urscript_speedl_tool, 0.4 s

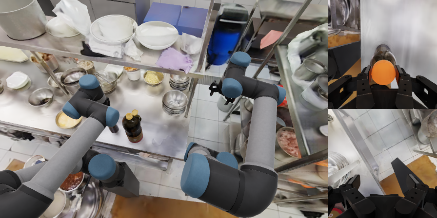R 327 732 533, 0 100 2, 77 1 -64, 85. L -313 824 475, 0 100 1, 16 0 99, 41. Camera 1047, 2 85 53, 100 -2 0

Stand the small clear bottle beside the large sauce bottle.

speedl(in_tool([0.000, 0.000, 0.000, 0.00, 0.00, 0.00]), a=5) # right
rq_move(0) # right
speedl(in_tool([0.000, 0.000, -0.002, 0.00, 0.00, 0.00]), a=5) # left
rq_move(253) # left
